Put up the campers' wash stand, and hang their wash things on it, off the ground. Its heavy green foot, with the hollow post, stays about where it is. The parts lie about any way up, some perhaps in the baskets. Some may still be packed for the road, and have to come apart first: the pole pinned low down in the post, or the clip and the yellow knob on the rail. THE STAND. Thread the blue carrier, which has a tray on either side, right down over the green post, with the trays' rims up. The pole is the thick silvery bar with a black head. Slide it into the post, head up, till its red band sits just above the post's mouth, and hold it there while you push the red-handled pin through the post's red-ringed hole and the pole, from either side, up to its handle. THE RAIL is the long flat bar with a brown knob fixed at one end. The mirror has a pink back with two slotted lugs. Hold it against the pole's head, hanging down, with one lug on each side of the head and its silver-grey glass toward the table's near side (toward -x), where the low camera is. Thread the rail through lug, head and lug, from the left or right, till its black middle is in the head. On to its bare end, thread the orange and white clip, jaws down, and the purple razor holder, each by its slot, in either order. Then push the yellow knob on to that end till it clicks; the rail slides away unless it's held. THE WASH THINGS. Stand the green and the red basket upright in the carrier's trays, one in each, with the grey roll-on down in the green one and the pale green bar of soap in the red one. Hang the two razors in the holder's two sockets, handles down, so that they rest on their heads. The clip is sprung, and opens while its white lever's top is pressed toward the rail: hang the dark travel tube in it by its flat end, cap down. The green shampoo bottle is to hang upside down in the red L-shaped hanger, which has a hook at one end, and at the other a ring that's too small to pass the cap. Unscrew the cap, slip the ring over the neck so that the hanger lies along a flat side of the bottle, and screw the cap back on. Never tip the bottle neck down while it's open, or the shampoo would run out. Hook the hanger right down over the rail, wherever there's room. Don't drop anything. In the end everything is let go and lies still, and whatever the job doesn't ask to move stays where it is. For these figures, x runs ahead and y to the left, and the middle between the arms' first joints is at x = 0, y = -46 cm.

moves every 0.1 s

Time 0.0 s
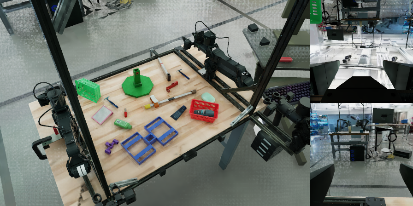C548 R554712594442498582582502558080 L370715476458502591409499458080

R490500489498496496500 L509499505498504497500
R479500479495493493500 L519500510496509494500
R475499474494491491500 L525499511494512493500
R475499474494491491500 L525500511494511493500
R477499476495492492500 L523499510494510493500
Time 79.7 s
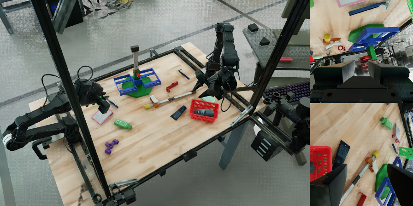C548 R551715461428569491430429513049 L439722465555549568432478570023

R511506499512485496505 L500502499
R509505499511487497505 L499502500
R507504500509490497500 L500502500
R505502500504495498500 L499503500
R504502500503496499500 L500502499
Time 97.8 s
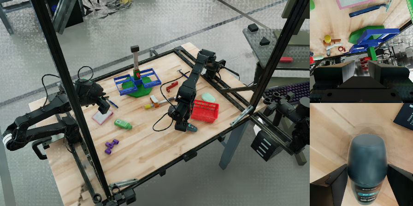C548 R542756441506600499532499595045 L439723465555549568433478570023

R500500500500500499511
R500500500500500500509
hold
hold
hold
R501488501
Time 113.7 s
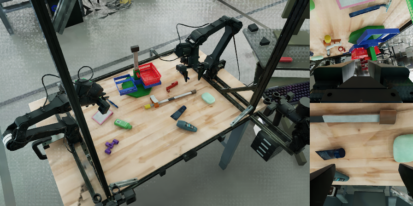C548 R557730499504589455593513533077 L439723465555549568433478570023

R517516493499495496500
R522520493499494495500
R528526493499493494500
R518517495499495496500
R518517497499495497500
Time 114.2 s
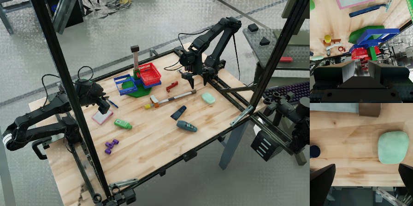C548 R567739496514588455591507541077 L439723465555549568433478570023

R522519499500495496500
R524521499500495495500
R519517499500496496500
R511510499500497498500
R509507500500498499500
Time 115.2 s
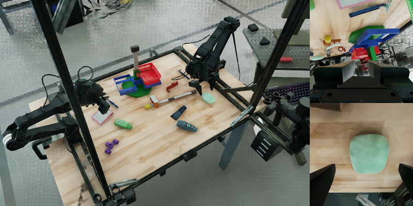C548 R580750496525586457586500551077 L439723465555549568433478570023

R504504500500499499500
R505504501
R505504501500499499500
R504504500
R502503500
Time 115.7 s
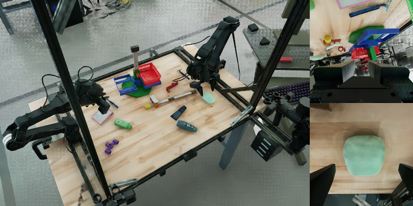C548 R582751496527586457585500552077 L439723465555549568433478570023

hold
hold
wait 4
R502508495500499500500
R503515490
R504518489500499501500
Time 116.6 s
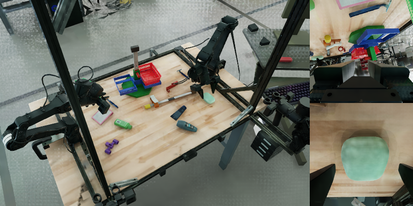C548 R583756494527586457585500553077 L439723465555549568433478570023

R504518490
R502511494500499500460
R501504498500499500460
R499499499499500500460
R500499500499500500460
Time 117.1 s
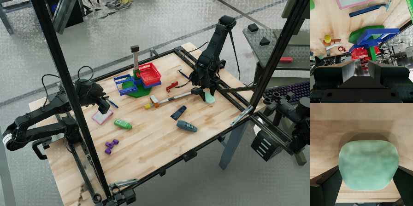C548 R584759492527586457584500554057 L439723465555549568433478570023

R500500501500500500460
R500500500500500500460
R500489500
R500477500
R500471500
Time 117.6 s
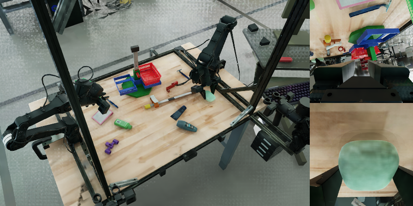C548 R584754492528586457585499553057 L439723465555549568433478570023

R501471501
R500482499
R500494500
hold
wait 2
R487490500501505501490
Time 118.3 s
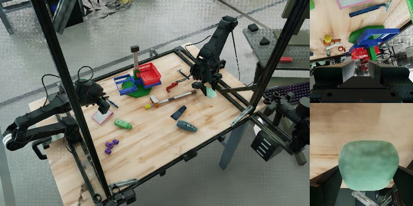C548 R583748492527586457585500552057 L439723465555549568433478570023

R474481501502511501490
R465473505503517501490
R463471508504519500490
R464472511503520500490
R468475514503520500490
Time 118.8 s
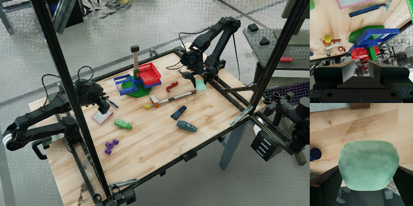C548 R568736494515588456596499529057 L439723465555549568433478570023

R471478516503520500490
R473480517503521500490
R475483517503521500490
R476484517502521500490
R477486516502520500490
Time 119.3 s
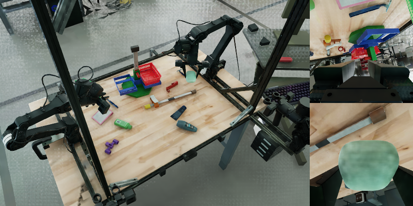C548 R553726502497591458599498489057 L439723465555549568433478570023

R477488516502520500490
R476490516502521500490
R475491516501521500490
R473493515500521500490
R470494514500521501490
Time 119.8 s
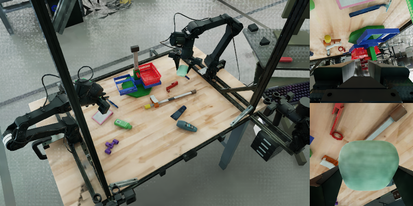C548 R539722510483592464589499455057 L439723465555549568433478570023

R467496514500520501490
R466497514500520501490
R478499509500512500490
R478500508500511500490
R470501510500514501490
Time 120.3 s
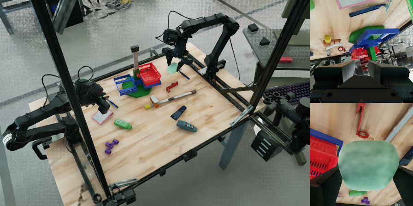C548 R525721515474592470574499433057 L439723465555549568433478570023

R471501510500513501490
R471503510500512501490
R469505510499512501490
R465506512499514501490
R464507513499513501490
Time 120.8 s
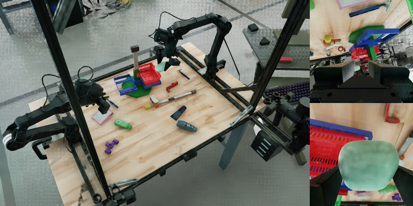C548 R508724520466591477556500417057 L439723465555549568433478570023

R467508511500511501490
R471508510500509501490
R476507508500508501490
R487504506500505500490
R490504504500503500490
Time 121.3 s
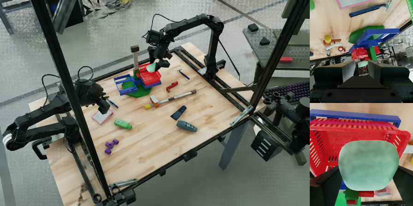C548 R497728524462591481545500411057 L439723465555550568433478570023

R488504504500503500490
R488504505500503500490
R490502504500503501490
R492503503
R494503502500502500490
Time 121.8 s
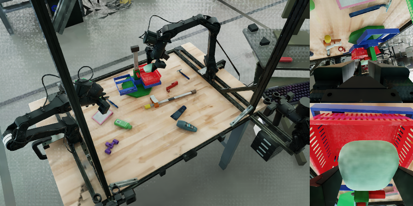C548 R492730526462591483541500409057 L439723465555550568433478570023

R495501502
R495501502
R495502502500502500490
R496502502
R496501501
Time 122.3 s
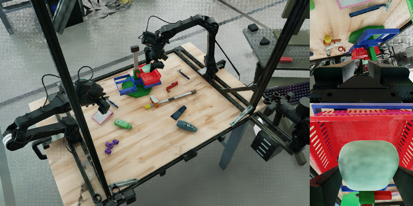C548 R490731527462591484539500408057 L439723465555550568433478570023

R498500501
hold
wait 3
R499506499
R499511499
R499519499
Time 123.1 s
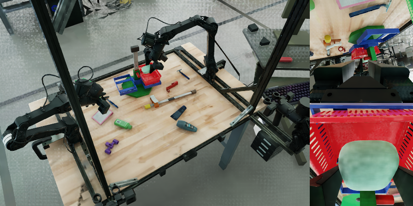C548 R490734527461591484538500408057 L439723465555549568433478570023

R499521498
R499515498
R499512500
R499512500
R500512500
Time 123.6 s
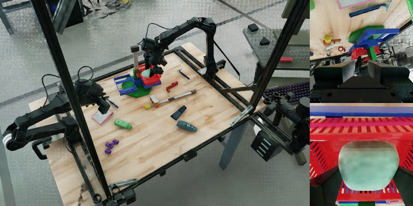C548 R489741526461591484539500408057 L439723465555549568433478570023

R500509500
R500508500
R500507500
R499506500
R500504500
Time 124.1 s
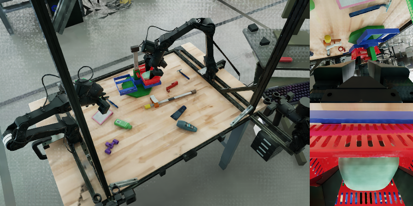C548 R489745526461591484539500408057 L439723465555549568433478570023

R500504500
R500504500
R500505500
R500504500
R500502500
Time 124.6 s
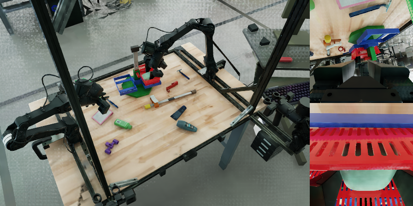C548 R489746526461591484539500408057 L439723465555549568433478570023

hold
hold
hold
R500501500500500500514 L515499504498502501500
R500500501500500500510 L529498508496503502500
R504493501500500500508 L535498511495503502500
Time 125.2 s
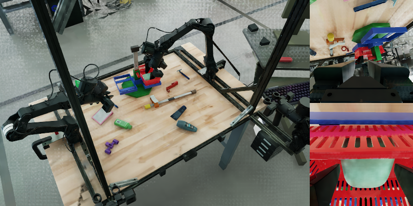C548 R489746526461591484539500408066 L446722467556553564435479573023

R507486502 L535501511495503503500
R508482503 L535504510495504504500
R510477506 L536504509494504503507
R512472507500502501500 L535505510494503503507
R513470508499503501500 L535505510494503504500
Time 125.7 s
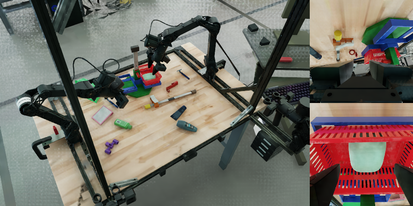C548 R494735529460591485537501407066 L463725472555563555441483579029

R514471510499503501500 L535507510495504504500
R516471513498504501500 L535508510495504503500
R517472513498505501500 L534509510495503503500
R520478515498506501500 L534509509495503504505
R522483517497506502500 L534511509494504504505
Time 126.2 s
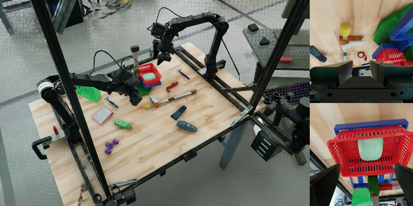C548 R502722535457589485529498404066 L480730477553571546447486583032

R523486519497507502500 L533511509494504503500
R523498519497507501500 L533512509495504503500
R524508519497507501500 L533513509495503504500
R524514518497506501500 L533514509495503504500
R518514515498505502500 L532514509495503503500
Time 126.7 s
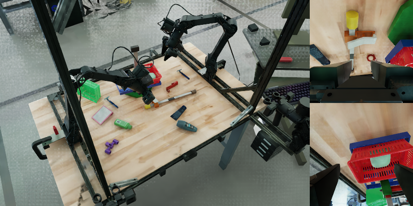C548 R512722544453587486518494402066 L495736481551578537452491587034

R514518512499504501500 L532516509495503503500
R511517510499504501500 L531515509495503503500
R507511506 L531516509495503503500
R503503501 L528515507495503503500
L524514506496503503500
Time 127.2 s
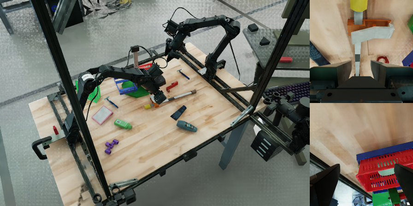C548 R517728548451586487513493401066 L512744486548584526457497590034

L519511505497502502500
L511506503
L508505503499501501500
L509507502498501501500
L510506502
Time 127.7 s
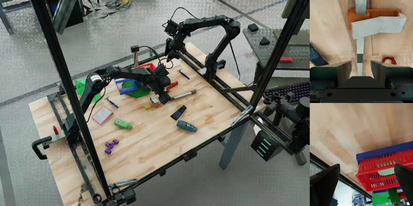C548 R517728548451586487513493401066 L517748487547585522459499591034

L508505501499501501500
L506504502
L504503501499501501500
L504503501
L504502501
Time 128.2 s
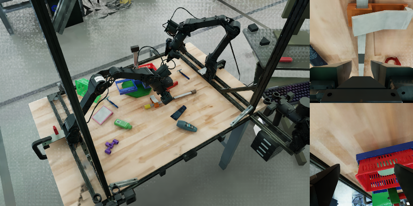C548 R517728548451586487513493401066 L520750488546586521460500592034

L505502502499501500500
L505503501
L502502500
hold
hold
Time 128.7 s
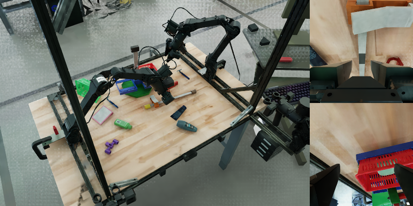C548 R517728548451586487513493401066 L521751488546586519461501592034

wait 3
L504508502
L509515504
L511518505
L510516506
L507510502500499500466
